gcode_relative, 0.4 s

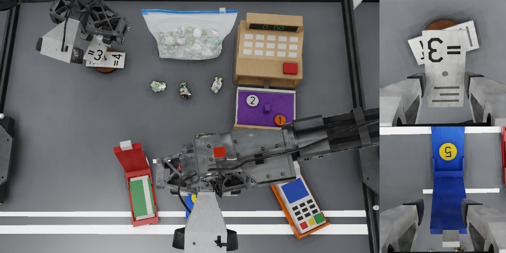R -64 -35 157, 0 0 -100, 0 100 0, 37. L 253 189 91, 2 0 -100, 34 94 1, 39. Camera -158 -16 826, 28 1 -96, 0 -100 -1

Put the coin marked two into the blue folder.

T1 G91 G1 X44.6 Y-26.6 Z18.8 A-0.1 B-0.1 C-0.9 S36.8
T2 G91 G1 X0.7 Y-0.7 Z0.6 A0.0 B0.0 C0.0 S0.0
